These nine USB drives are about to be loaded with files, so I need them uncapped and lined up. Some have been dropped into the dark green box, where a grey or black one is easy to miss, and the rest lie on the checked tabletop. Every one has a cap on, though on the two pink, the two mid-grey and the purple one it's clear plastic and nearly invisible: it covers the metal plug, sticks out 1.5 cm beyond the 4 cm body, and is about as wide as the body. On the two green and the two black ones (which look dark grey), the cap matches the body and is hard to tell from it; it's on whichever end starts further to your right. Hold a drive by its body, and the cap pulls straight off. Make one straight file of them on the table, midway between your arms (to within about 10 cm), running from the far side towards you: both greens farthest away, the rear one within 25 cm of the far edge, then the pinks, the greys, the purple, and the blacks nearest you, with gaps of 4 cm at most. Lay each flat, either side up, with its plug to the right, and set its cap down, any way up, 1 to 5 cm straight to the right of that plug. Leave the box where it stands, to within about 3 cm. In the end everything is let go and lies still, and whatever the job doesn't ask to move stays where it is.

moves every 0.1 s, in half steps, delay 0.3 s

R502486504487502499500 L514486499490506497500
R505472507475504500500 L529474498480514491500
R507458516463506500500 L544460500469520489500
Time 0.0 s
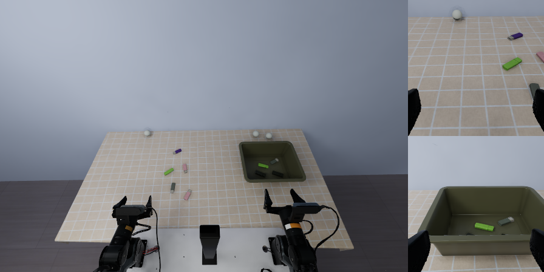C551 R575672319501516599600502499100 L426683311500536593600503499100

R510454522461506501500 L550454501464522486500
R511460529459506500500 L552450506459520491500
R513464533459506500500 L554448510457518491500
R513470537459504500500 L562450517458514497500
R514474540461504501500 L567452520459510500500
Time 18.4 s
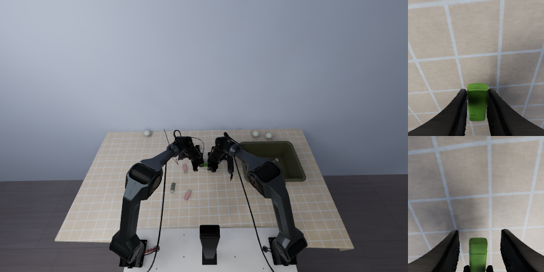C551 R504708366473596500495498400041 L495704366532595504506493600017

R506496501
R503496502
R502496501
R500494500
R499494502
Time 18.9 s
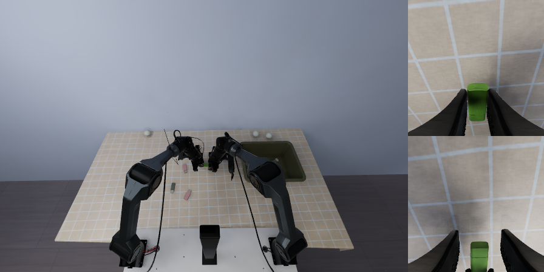C551 R505708367474596499494498400041 L495704366532595504506493600017

R501494503
R501494503
R499494502
R501494503
R501494503
R499494502
R501494503
R499494502
R501494503
R501494503
R501494503
R499494502
R499494502
R501494503
R499494502
R501494503
R501494503500500500460
R499494502500500500460
R499494502502500501473
R499494502502500501485
R499494502502500501485
R499494502500500500485
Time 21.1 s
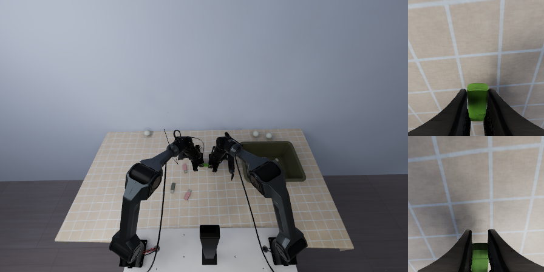C551 R505708367474596499494498400016 L495704366532595504506493600017

R504496500 L497500501
R511496501 L492500502
R520496502 L484500500
R529498502 L478502499
R534500501 L470506499
R540502502 L465508501
R532502500 L470506499
R525500500 L477504496
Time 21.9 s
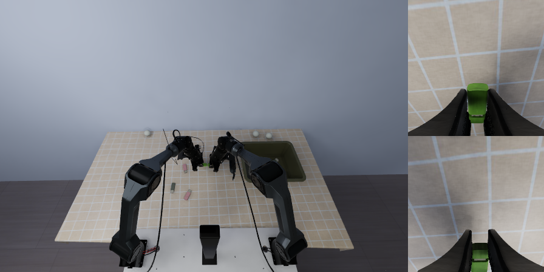C551 R508708366473596499494497400016 L493703366532595505506493600017

R509494521 L487500515
R498490540 L496498535
R489492556 L501502551
R490500554 L501514551
R493508544 L498522545495498502490
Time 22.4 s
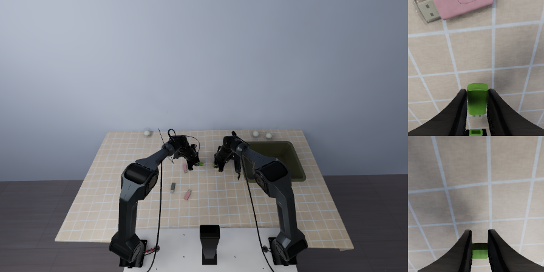C551 R511707369473596500494499400016 L490702369532594506506491599017

R499508527496500495490 L494522527494496503490
R503514520496500495490 L495526518495498502490
R502518517496500495490 L496530511495498502490
R504520518 L496532511
R504518514 L496530511
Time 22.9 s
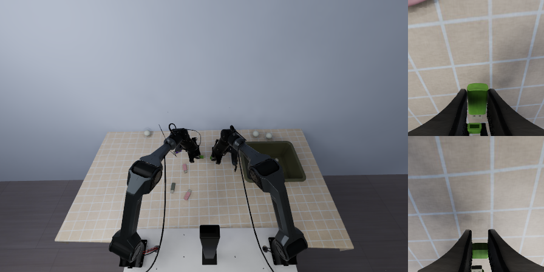C551 R509707378472596500495499400016 L490703378533594506506491599017

R505516512 L495526509
R504516509 L495526504
R505518507 L496528502
R506520506 L496530502
R507514504 L496526502
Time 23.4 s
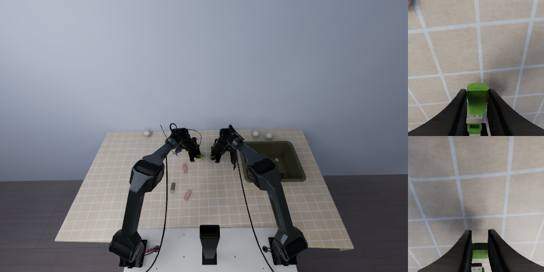C551 R508710381472596499495498400016 L490706381532594506505492600017

R505510503 L496520502
R504504505 L497514501
R504504505 L497512501
R504504505 L497512501
R504504505 L497512501
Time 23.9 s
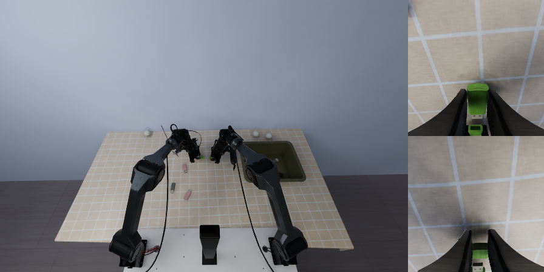C551 R508712381472596498495497400016 L490708381532595505505493600017

R504504505 L497512501
R505504503 L497514498
R503502502 L498512499
L498510499
L499510497
L499510497
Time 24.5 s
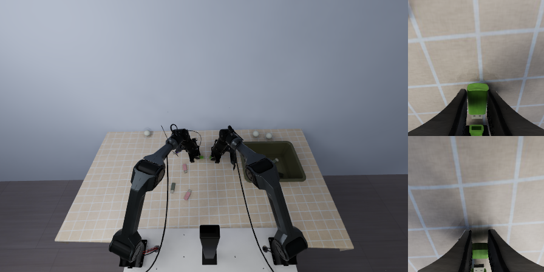C551 R508712381473596499495497400016 L490708381532595505505493600017

L498510499
L498510499
L499510497
L498508499
L498508499
L498508499
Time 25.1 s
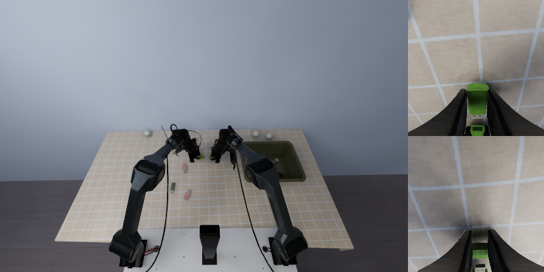C551 R509712381473596499495497400016 L490709381532595505505493600017

L498508499
L498508499
L498508499
L498508499
L498508499
L498508499
L498508499
R500500500500500500519 L498508499497500501517
R500500500500500500519 L498508499497500501517
R500500500500500500514 L498508499498500499514
L499510497
L498510496
L498510496
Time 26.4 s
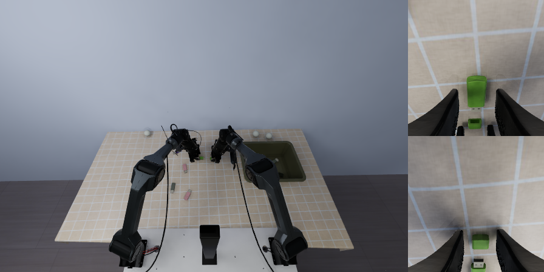C551 R509712381473596499495497400033 L490708381532595505505493600032

L498510495
R504474500508502502500 L498500492
R507450499515502506500 L497492489496498502500
R513424501519504506500 L497486489
R515408506524506507500 L497480489
R516404504522506506500 L497480489
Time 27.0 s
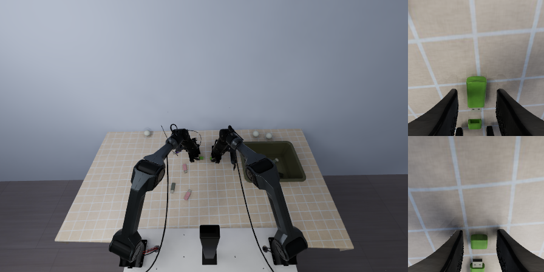C551 R510710380473596499494498400033 L490708381532595505506493600033

R528412500517508503500 L496480486
R539418497513510501500 L498478483
R547422494510512499500 L497478480
R535448495507508499500 L498486483
R547464490504508498500 L499486481498498503500
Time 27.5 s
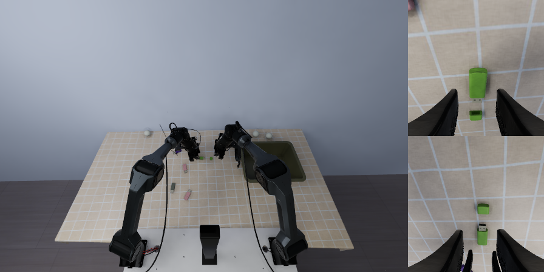C551 R515690381471595514489511401033 L489704380532595506505492600033

R563474483501508494500 L499484477
R580474481499508493500 L500480472497498505500
R559478485500506496500 L501484478
R562490484498506495500 L502486476
R569498479497504494500 L501484473498500503500
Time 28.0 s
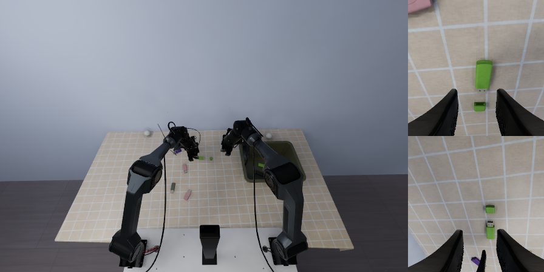C551 R525683380474595518483514402033 L489700378531595506504492600033

R583504476496506491500 L501480470
R563500483498504495500 L501484478
R563504483497504494500 L504492477498500503500
R568510481495504493500 L506500473495500504500
R581514479493504492500 L506502469494500506500
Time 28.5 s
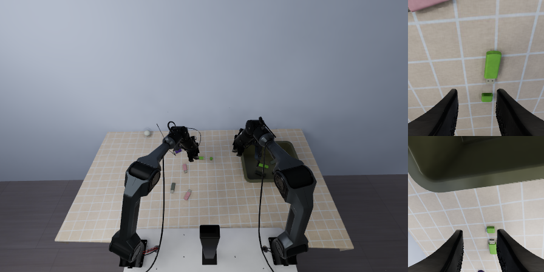C551 R540682378479596518476513404033 L489695375529595507503492600033

R561510482494502494500 L505502475
R561514482494502494500 L504500477
R565518479491504495500 L505500475495498504500
R580524476490506494500 L505500471495498504500
R561518482493502496500 L505500475
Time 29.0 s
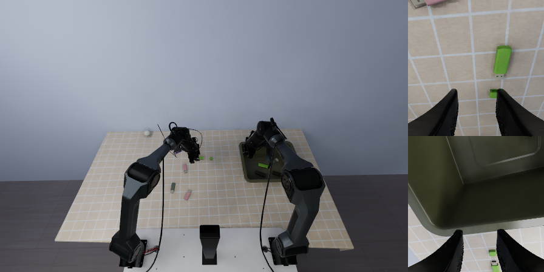C551 R552684376483597515473510404033 L490695372527596506504493600033

R559522481494502494500 L505502480
R562528480493502496500 L505504482
R572534479493504496500 L505506482496500502500
R556526486 L504506484
R548532488499502497500 L502508488
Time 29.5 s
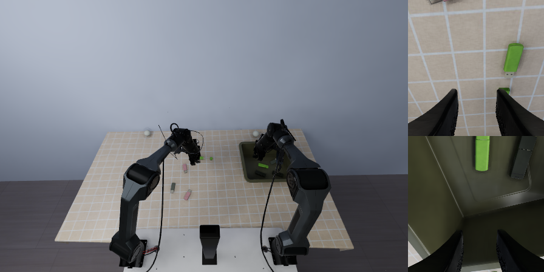C551 R566689372486599510468505405033 L491695368526596504503495600033

R540536490500500496500 L503510490
R539540492500502496500 L503510490
R535536495 L503510490
R525528496 L504510493
R517526498 L506508494
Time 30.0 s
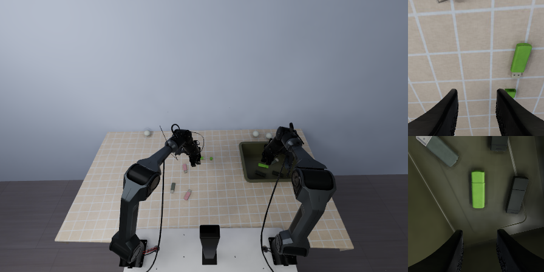C551 R577694369489599507465503407033 L492696367525597503504496600033

R510526499 L505510496499498502500
R507528499 L503510495
R505528498 L503512495
R505526498 L503512495
R505526498 L505514496
